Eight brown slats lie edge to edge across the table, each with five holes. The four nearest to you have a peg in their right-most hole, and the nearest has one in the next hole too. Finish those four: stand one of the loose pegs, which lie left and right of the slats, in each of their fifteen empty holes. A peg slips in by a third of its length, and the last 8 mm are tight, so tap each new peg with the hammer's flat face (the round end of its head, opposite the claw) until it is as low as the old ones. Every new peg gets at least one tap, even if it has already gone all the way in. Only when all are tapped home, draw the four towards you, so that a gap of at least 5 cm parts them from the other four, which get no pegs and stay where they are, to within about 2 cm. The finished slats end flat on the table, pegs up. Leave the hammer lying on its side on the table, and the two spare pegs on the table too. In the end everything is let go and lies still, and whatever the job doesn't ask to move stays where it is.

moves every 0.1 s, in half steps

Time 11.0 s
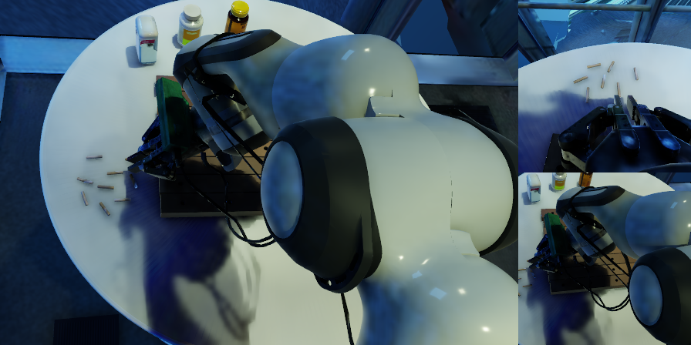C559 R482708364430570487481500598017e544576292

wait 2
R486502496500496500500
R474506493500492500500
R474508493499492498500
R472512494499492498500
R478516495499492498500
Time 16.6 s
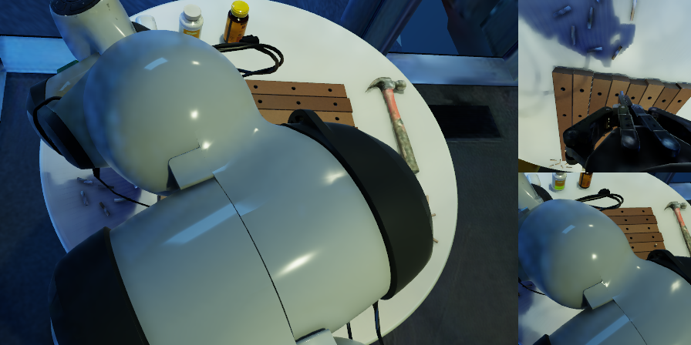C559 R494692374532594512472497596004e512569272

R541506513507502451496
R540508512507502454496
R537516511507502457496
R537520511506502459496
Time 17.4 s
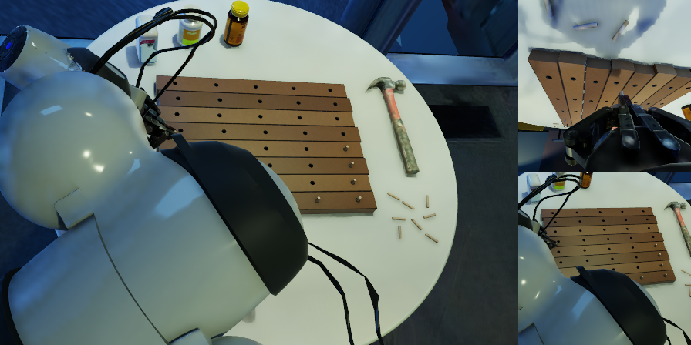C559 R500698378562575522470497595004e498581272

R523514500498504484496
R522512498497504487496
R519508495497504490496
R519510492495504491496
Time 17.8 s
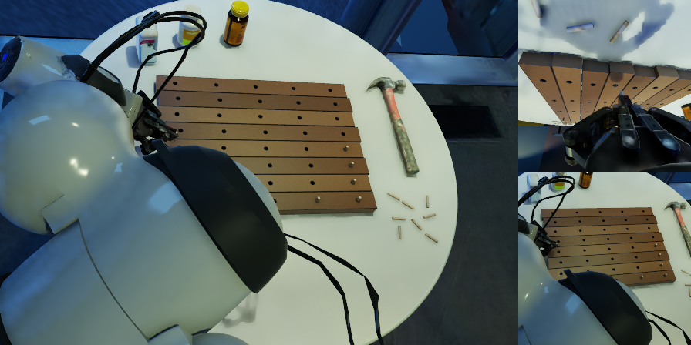C559 R501700379565572523470497595004e496585273

R519510492494504492496
R519510492495504494496
R518508491493504495496
R518504491493504495496
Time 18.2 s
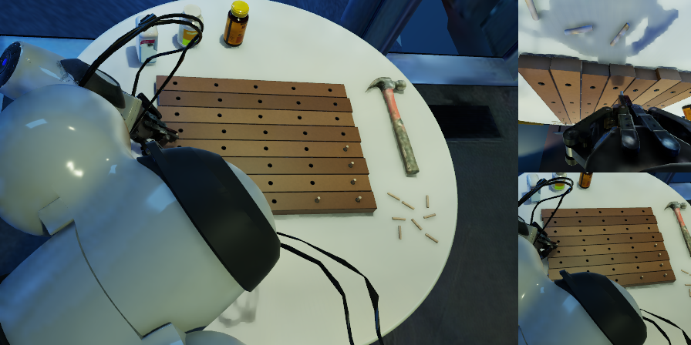C559 R501702379566572523470497595004e495586273

R515502490493504495496
R515500490495504497496
R517498489495504497496
R517498489493504495496
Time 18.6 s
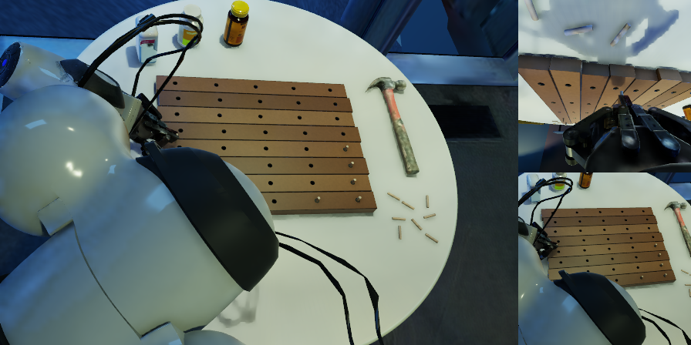C559 R502702379567571523470497595004e495586273

R515500490495504497496
R511500494
R506502498
hold
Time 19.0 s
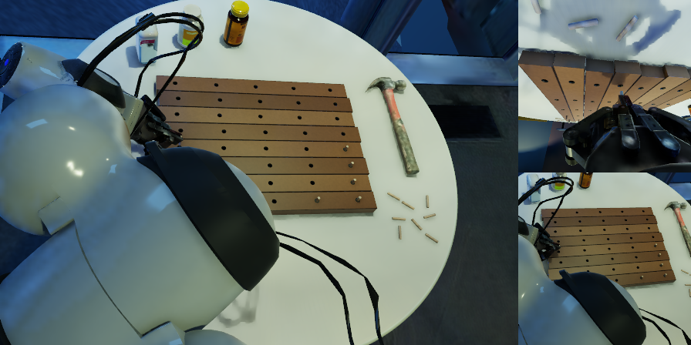C559 R503702378568570521472499596004e495586273

hold
hold
R496502498
R495502497
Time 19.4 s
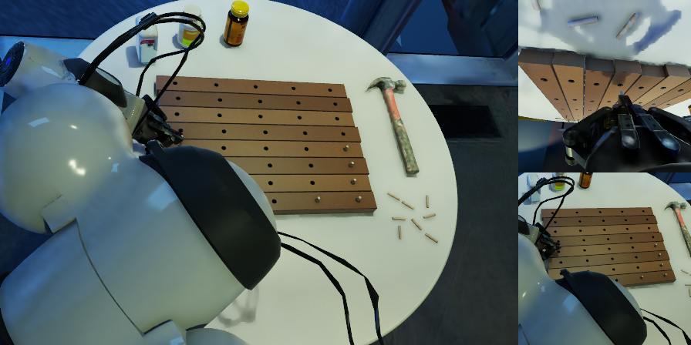C559 R504702378568570521472499596004e496586274

R496502498
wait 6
R500502497
R500504497
R502506499
R502508499
R502508499
R502510499
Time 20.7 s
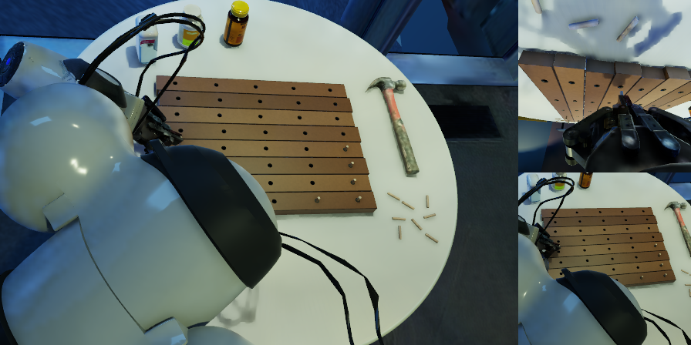C559 R503702378568571520472500596004e496587274

R502510499
R500510500
R500510500
R498510501
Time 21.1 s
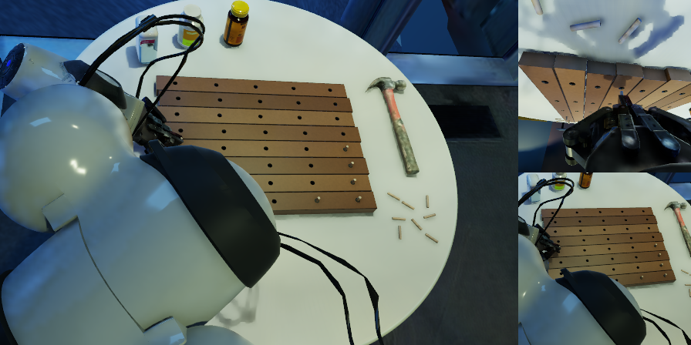C559 R504703378568570520472500596004e496587274

R498508501
R500506503
R500506503
R500506503
R500506503
R497504502
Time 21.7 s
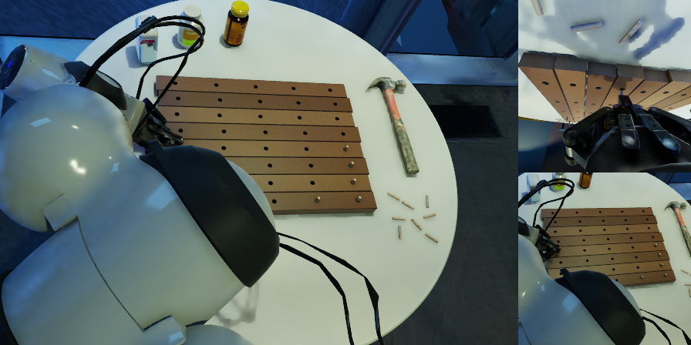C559 R504704378568570520472501596004e496587274

R498504504
R498502504
hold
hold
hold
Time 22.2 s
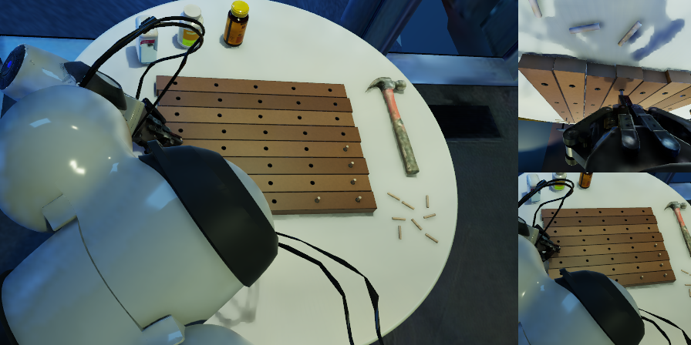C559 R503704378568571520472500596004e495588274

hold
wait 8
R502502499
hold
hold
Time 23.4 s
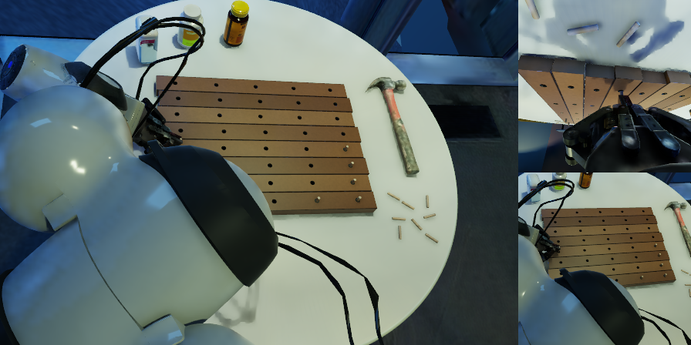C559 R503704378568571520472500596004e495588275

R500502500
R500502500
R500504500
R500504500
R500504500
R500506500
R500510500
R500510500
R500508500
R500508500
R500508500
R500508500
R500508500
R500508500
R500506500
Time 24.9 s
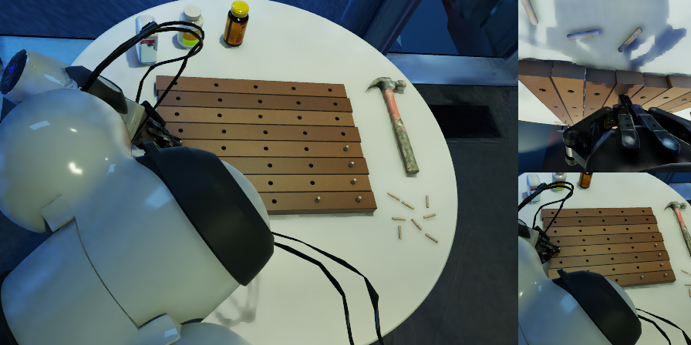C559 R503706378568571520472500596004e495589275

hold
R500492500
R500492500
R500492500
R500492500
R500492500
R500492500
R500492500500500500514
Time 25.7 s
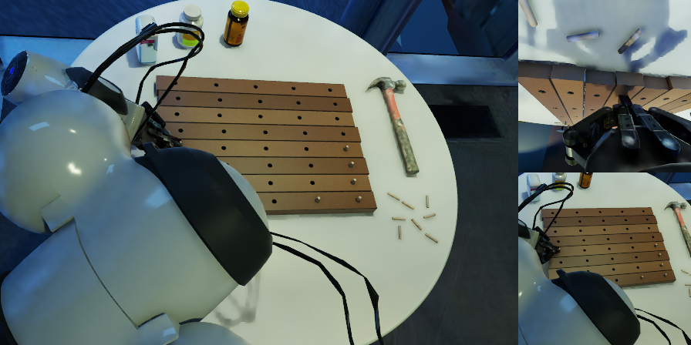C559 R503707378568571520472500596004e495589275

R500492500500500500514
R500492500500500500513
R500494497
R499478496
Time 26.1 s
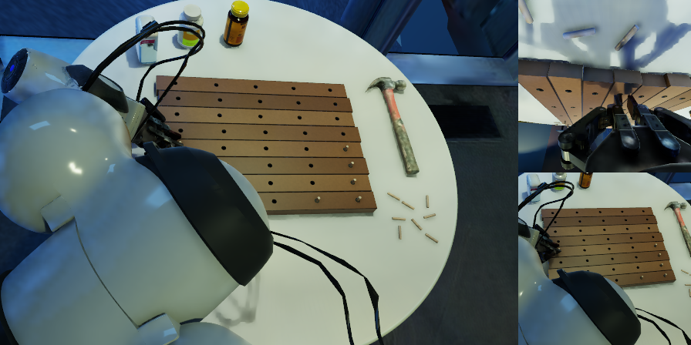C559 R503706379568571521472499596018e495588275

R501460494
R501440492495500507500
R502426486491500512500
R501436476487500526500
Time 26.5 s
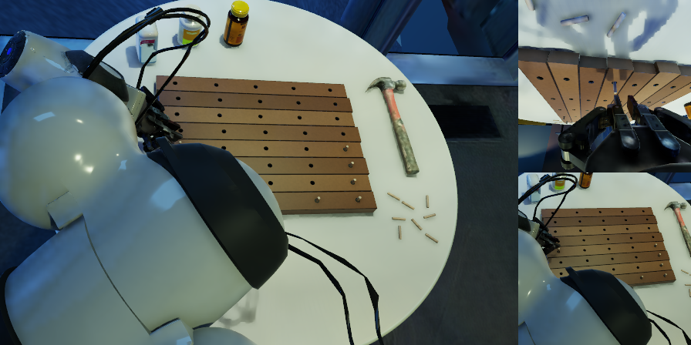C559 R502698380565573521472497596018e498584274

R500454464483502536500
R495476455482502545500
R487494452481500550500
R482504448482500552500
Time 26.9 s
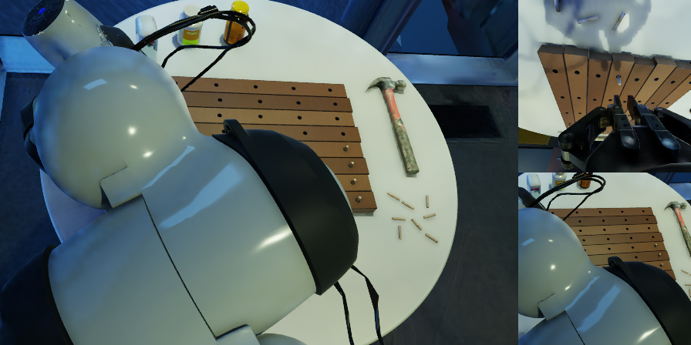C559 R502693377549586513476499597018e506574273

R479506448484500554500
R478504446485498555500
R479502448485498555500
R479500448487498554500
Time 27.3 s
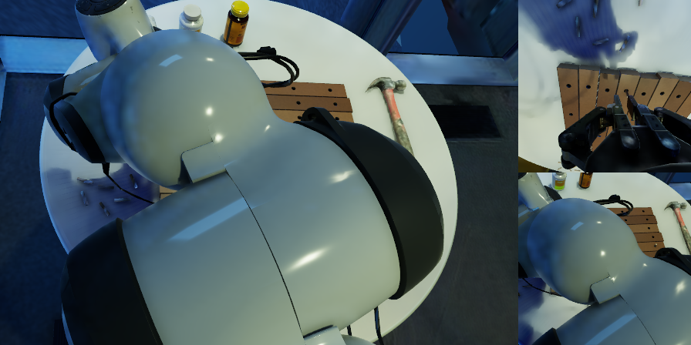C559 R499694372525597505478500597018e515567272

R480498449488500553500
R480498449488500553500
R480498449490500551500
R482498451491500553500
